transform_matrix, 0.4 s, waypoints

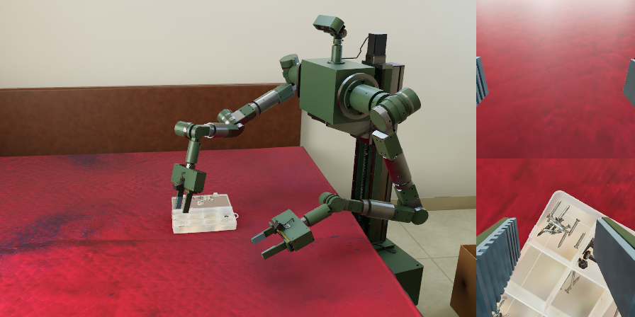R 631 34 93, 28 17 -94, 32 -94 -8, 45. L 464 391 91, 93 -1 -38, -1 -100 1, 86. Camera 983 1618 874, -32 -88 -34, -94 34 0
right matrix: 0.904 0.321 0.281 0.631 0.281 -0.944 0.173 0.034 0.320 -0.077 -0.944 0.093; gripper: 0.045
left matrix: 0.376 -0.007 0.927 0.464 0.004 -1.000 -0.009 0.391 0.927 0.008 -0.376 0.091; gripper: 0.086

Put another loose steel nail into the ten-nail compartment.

right matrix: 0.785 0.554 0.275 0.629 0.526 -0.832 0.174 0.035 0.326 0.008 -0.945 0.092; gripper: 0.046
left matrix: 0.374 -0.007 0.927 0.465 0.003 -1.000 -0.009 0.393 0.927 0.006 -0.374 0.094
